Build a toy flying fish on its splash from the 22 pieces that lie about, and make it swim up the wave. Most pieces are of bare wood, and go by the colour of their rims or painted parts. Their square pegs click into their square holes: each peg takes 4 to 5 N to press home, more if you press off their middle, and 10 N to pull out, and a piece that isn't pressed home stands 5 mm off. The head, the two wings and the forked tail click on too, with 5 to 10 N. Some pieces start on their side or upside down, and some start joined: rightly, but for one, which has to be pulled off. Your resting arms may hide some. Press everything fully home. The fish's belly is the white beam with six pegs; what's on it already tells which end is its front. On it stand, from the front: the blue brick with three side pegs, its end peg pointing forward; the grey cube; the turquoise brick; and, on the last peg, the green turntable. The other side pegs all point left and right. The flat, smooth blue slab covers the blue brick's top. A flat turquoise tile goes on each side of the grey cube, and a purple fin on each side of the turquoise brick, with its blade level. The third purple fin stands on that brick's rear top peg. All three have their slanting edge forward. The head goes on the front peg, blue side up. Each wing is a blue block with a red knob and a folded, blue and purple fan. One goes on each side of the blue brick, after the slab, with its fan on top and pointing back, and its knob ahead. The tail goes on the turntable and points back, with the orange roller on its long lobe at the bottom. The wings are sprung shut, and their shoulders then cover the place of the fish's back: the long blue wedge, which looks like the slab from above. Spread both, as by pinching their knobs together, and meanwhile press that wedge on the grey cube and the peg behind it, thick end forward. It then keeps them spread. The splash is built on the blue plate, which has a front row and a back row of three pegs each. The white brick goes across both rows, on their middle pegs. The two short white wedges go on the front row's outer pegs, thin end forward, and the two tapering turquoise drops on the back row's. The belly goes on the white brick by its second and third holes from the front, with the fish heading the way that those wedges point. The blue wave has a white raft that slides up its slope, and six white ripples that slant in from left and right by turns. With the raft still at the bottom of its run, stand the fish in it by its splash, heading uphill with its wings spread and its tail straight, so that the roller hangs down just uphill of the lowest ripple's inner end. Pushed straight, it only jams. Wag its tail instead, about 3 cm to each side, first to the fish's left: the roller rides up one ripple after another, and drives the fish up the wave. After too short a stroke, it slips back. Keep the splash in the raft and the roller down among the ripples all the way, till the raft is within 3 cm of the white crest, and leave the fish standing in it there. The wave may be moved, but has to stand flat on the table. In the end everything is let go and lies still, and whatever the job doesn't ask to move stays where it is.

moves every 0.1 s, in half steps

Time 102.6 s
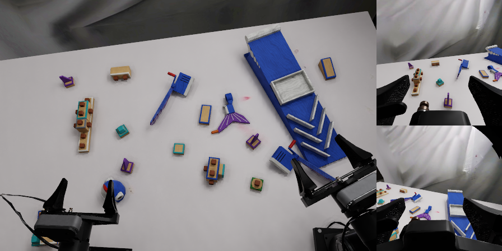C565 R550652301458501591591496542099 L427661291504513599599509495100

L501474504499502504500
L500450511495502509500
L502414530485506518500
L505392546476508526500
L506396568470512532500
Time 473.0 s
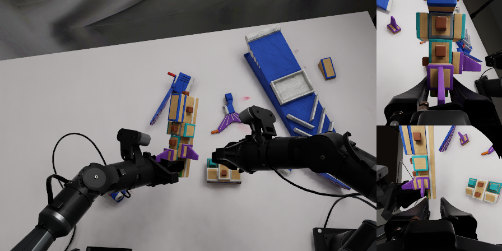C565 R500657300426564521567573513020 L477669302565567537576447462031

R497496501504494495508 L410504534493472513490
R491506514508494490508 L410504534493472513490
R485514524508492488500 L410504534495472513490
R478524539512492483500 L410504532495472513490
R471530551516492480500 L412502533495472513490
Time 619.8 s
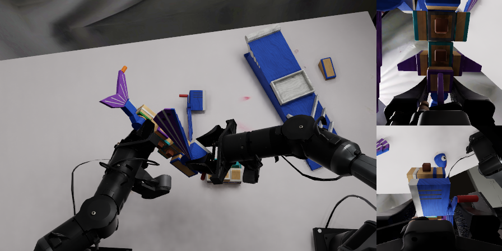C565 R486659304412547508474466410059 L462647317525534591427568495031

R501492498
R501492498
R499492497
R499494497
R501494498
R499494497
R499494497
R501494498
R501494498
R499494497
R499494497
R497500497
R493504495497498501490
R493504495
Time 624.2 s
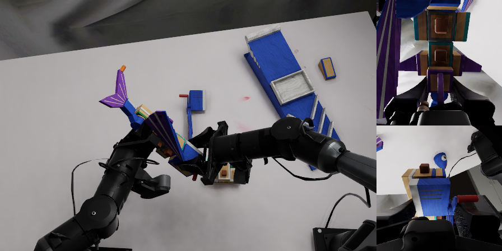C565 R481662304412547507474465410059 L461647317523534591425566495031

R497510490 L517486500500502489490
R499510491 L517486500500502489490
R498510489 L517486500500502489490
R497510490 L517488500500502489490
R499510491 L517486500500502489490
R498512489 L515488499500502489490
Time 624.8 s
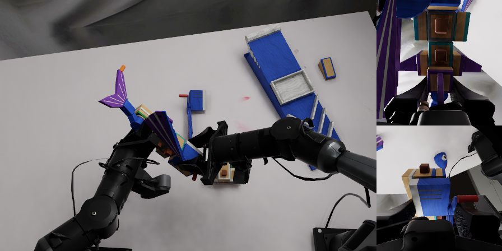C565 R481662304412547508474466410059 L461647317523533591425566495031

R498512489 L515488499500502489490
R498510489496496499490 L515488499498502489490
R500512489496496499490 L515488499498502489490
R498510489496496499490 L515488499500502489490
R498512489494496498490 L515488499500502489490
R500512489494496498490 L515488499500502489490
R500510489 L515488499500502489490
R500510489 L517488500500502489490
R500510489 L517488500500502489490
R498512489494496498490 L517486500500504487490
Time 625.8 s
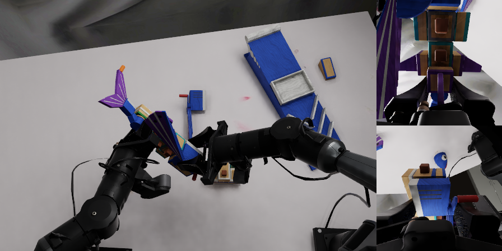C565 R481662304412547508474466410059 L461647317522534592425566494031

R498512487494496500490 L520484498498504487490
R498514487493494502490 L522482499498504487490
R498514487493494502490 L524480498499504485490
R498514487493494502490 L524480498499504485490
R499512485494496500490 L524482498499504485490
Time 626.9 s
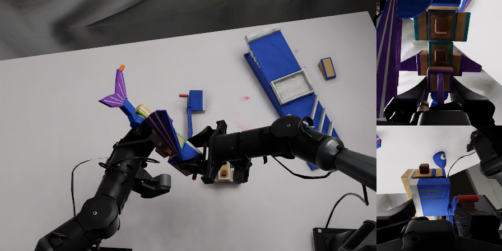C565 R481662304411545506476465410059 L461646317521534592424565494031

R499514485494496498490 L524484498499506485490
R500514483494496498490 L524482498499506485490
R499514485494496498490 L524482498499506485490
R499514485494496498490 L524482498499506485490
R500514483494496498490 L524484498499506485490
R497516484494496498490 L524482498499506485490
R495518483494496498490 L524482498499506485490
R493520483494496498490 L524482498499506485490
R491522482494496498490 L524482498500506483490
R492524480494496498490 L524482498498506482490
R490524480494496498490 L525484496498506482490
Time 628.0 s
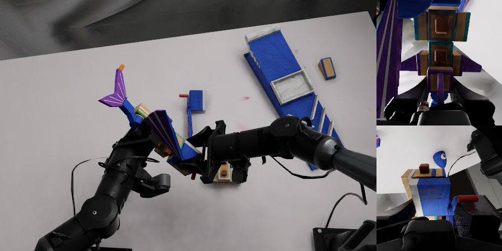C565 R480662305411544506476465409059 L461647318521534592423564494031

R493524478493496495490 L527482497498506482490
R495522479493494495490 L529482495498506480490
R495522477493494495490 L529482495498506480490
R495520477492496497490 L529482495498506480490
R495520479492496497490 L529482495498506480490
R495522477493494495490 L529482495499506478490
R495520477493494495490 L529482495499506478490
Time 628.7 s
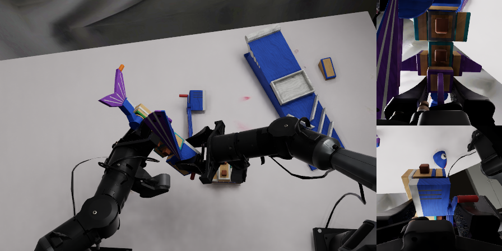C565 R480663305411544506476465409059 L461647318520534592423563494031

R495520477492496497490 L529480495499506478490
R495520477492496497490 L529480495498506480490
R497520478493496495490 L529480495498506480490
R497520478493496495490 L529480495498506480490
R495520477492496497490 L529480495498506480490
R497520478492496497490 L529480495498506480490
R495522477492494497490 L529480495498506480490
R492524476492494499490 L529480495498506480490
R490524475492494499490 L529480495498506480490
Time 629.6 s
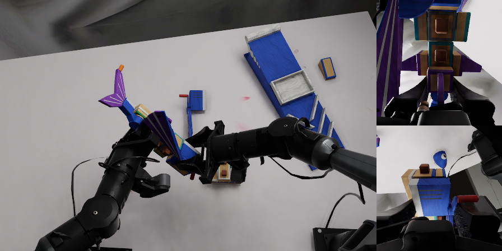C565 R480663305410544506477465409059 L460647318520534592423563493031

R490526475492494499490 L529480495498506480490
R488526473489492500490 L529480495499508478490
R489528471489492500490 L532480494497508478490
R491526471489492500490 L532480494498508476490
R494524470490492499490 L534478495498508476490
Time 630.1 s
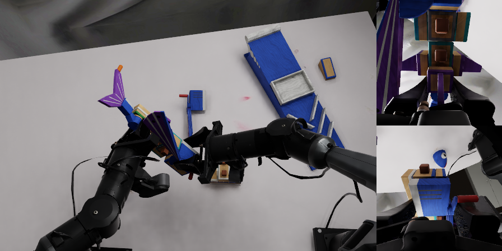C565 R479664305410543506478465409059 L460647318518534592422562493031

R494522470490494499490 L534478493498508476490
R494522470488494498490 L534476493498510476490
R495522471488494498490 L536476494498510476490
R495522471489494496490 L536476494498508476490
R495522471491494497490 L536476494499508474490
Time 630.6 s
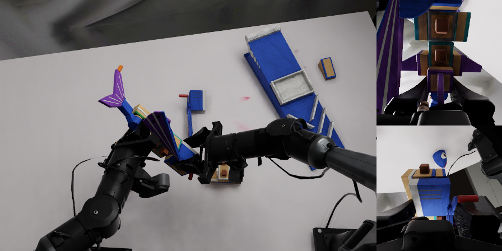C565 R479664305410542506478465409059 L459648318518535592421561492031

R495522471490494499490 L536476494499510474490
R495522471491494497490 L536476494499510474490
R495520471491494497490 L534476493499508474490
R495522471491494497490 L536476494499508474490
R495522471491494497490 L535476496499510474490
R495522471491494497490 L536476494499510474490
R503514473491496495490 L532480494498508476490
R508508477491498495490 L525484494499508478490
R516500480494498494490 L521488495498506480490
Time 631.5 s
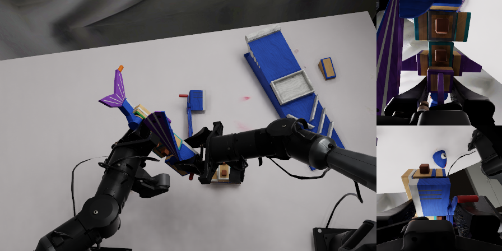C565 R479664305410543506477465409059 L460648318519535592422562492031

R518494485494500492490 L516492497500506483490
R521488488496502492490 L510496497498504487490
R520484492498502493490 L501500498499502491490
R515488495499502496514
R508490496501500498509 L494498500
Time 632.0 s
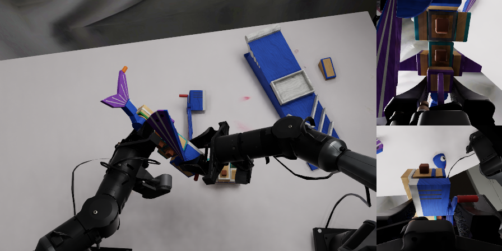C565 R482662304412547506475464410059 L462648317524535591426567494031

R505494498503500499506 L491500501
R504496499 L491500501
R504496499 L491500501
R503496497 L491500501
R520488497 L491500501
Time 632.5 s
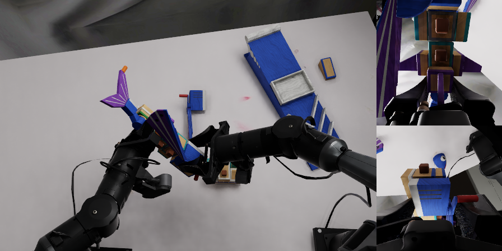C565 R482662304412547506474464410067 L462647317524534591427568494031

R535480496 L492500499
R547474493 L491502501
R554476491 L489502502502498505490
R544486494506492496500 L489504502502498507490
R534494499510488491500 L489504502502498507490
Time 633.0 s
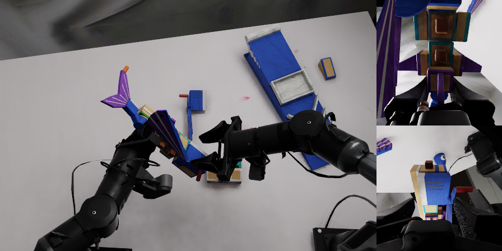C565 R489657304412547506475465410067 L463647317526534590429570494031

R527498507520480486513 L487504502501496509490
R527496520527474482513 L487504502501496509490
R526500524531470479506 L487504502503496510490
R524508528531468477500 L487506502503496510490
R522514529531466477500 L484506503501496509490
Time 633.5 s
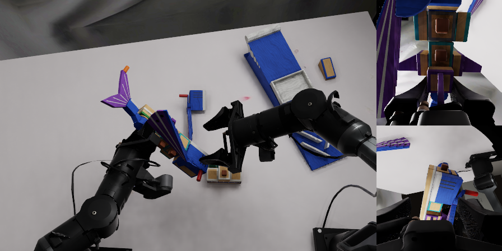C565 R494656309418557500490485402079 L463647317526533590429570495031

R519516530531466477500 L484506503501496509490
R517520531531466477500 L484506503501496509490
R517522531531468477500 L484506503501496509490
R515524535532468475500 L484506503501496509490
R513526534532468475500 L484506503501496509490
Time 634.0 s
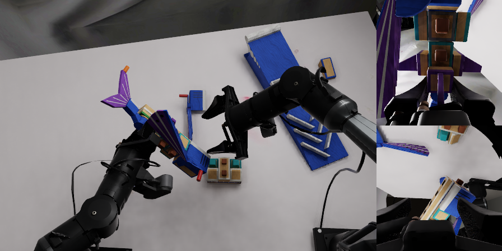C565 R496660316428569496512506401079 L463647317526533590429570495031

R511528536533466478500 L484506503501496509490
R509528535533466478500 L484506503501496509490
R506530536533466478500 L487506502502498507490
R506530536534466476500 L489506500501496504490
R504530537532466475500 L491506501
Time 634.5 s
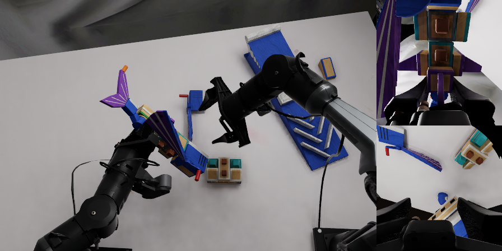C565 R496665324440580497535523409079 L462647317525533591428569495031

R504530537532466475500 L494506500
R506530538533466478500 L496506501
R506530538533466478500 L496506501
R504530542533466478500 L496506501
R504528544534466476500 L496506501
